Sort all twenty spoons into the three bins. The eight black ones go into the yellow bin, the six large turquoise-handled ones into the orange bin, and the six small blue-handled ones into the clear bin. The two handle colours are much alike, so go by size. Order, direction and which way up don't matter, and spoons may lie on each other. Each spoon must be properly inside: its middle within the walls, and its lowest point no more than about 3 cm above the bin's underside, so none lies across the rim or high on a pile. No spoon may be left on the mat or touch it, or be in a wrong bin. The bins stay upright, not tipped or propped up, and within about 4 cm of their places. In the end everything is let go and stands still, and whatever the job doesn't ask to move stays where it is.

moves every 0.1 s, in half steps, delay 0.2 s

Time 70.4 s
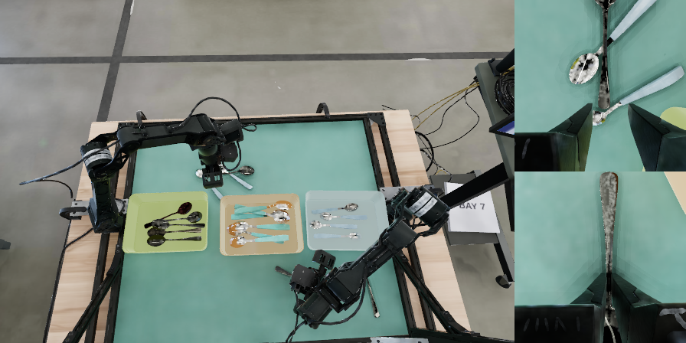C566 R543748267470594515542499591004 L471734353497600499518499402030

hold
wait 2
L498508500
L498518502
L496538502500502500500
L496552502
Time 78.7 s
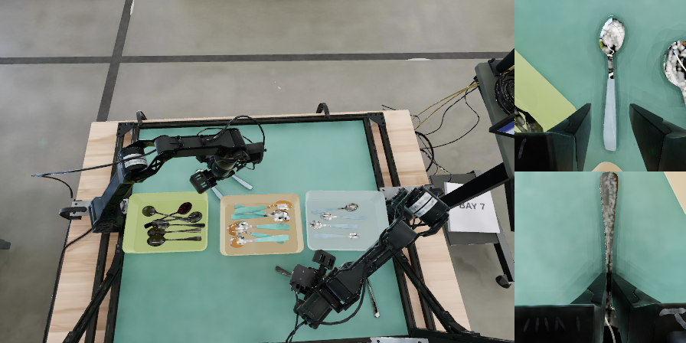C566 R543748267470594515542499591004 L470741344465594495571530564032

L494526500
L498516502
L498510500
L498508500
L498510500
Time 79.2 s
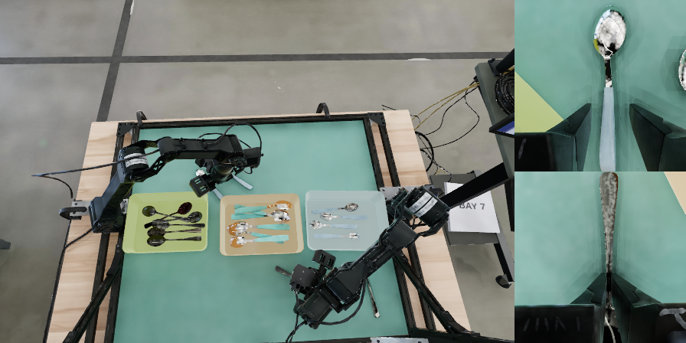C566 R543748267470594515542499591004 L468748344465594495571530564032

L500506500500500500468
L498506500500500500468
L500506500500500500480
L502504502500500500491
L502502502500500500491
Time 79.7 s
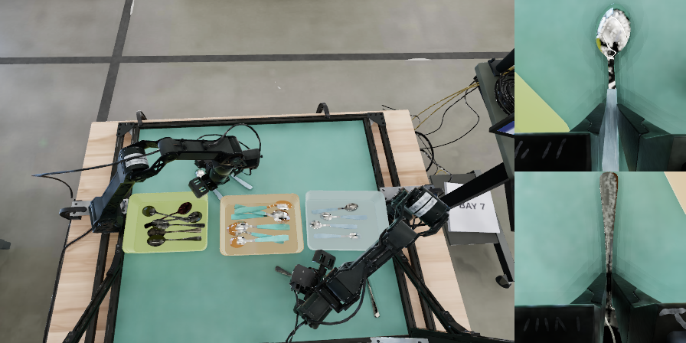C566 R543748267470594515542499591004 L468749343465593495571531563010

L500504502500500500491
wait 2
L500488506
L499476510
L503434516502502496491
L503400516502504492491
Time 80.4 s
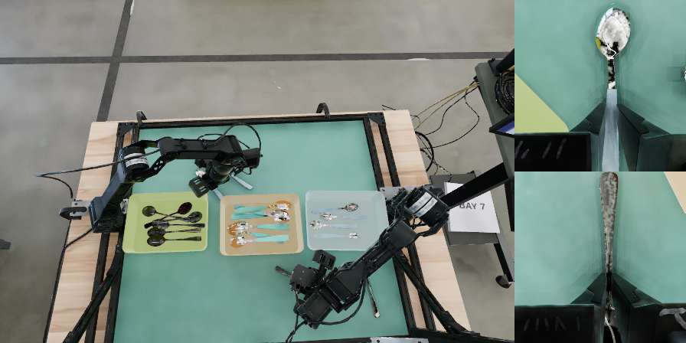C566 R543748267470594515542499591004 L468747345465594495571530563010

L532382504499522476491
L557384489496538464491
L590398473495562450491
L610412464495578440491
L621448459499586442491
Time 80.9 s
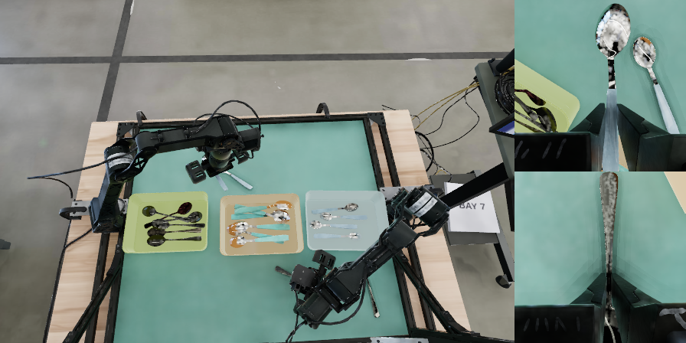C566 R543748267470594515542499591004 L479721344487599498589512543010

L627476459505586446491
L625492459513584451491
L625494457519584451491
L625494459527582449491
L625492459531578448491
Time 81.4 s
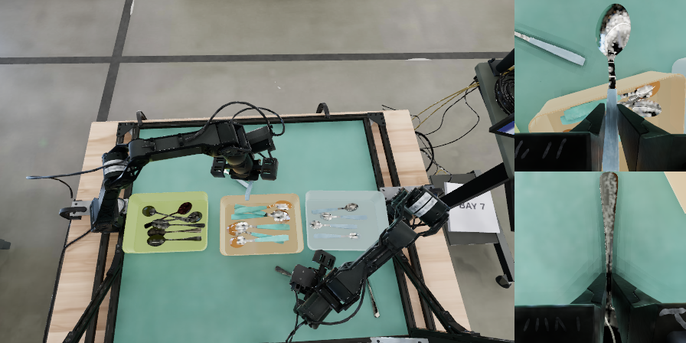C566 R543748267470594515542499591004 L511715334532595494590468470010

L625492459539574448491
L623494459545570446491
L623490459551564445491
L624488461555560445491
L620490461559554447491
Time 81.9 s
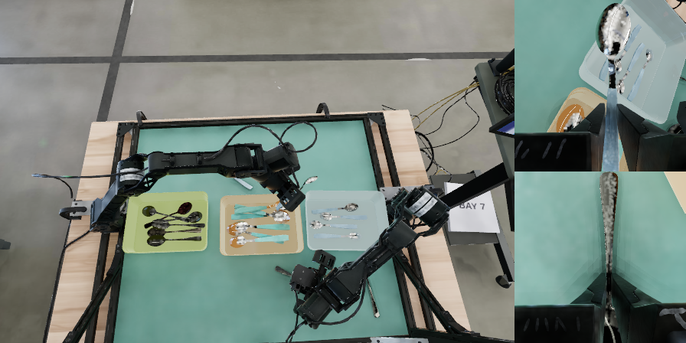C566 R543748267470594515542499591004 L542715323567574490532459415010

L616490461563548448491
L590510471550534461491
L567526478537524476491
L535560490518512497491
L512584495507506512491
